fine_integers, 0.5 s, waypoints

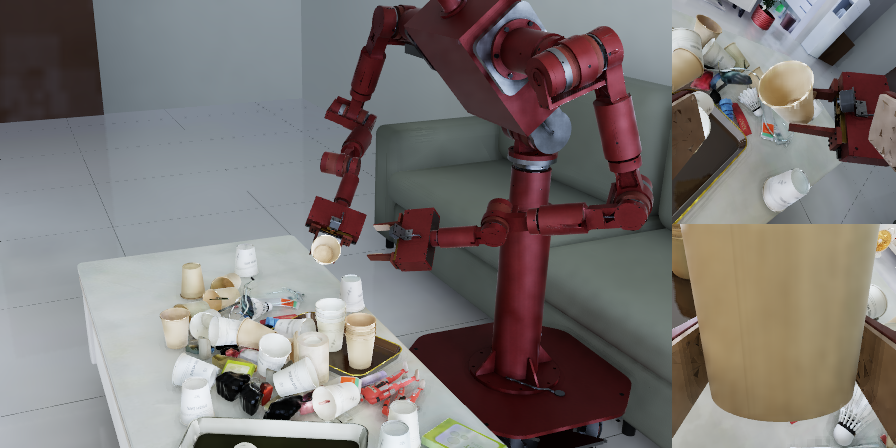R 345 -95 192, 54 61 -58, 84 -42 34, 55. L 271 74 274, 67 -70 -23, -45 -63 63, 74. Camera 964 1673 955, -33 -88 -34, -94 35 0
34461,-9469,19184,-21107,-15788,-13296,5541,27126,7373,27389,19553,-1018,11298,7354

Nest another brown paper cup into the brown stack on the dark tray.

31985,-4044,20359,-19943,-13797,-14708,5414,27312,7511,27580,19592,-1043,11288,7400
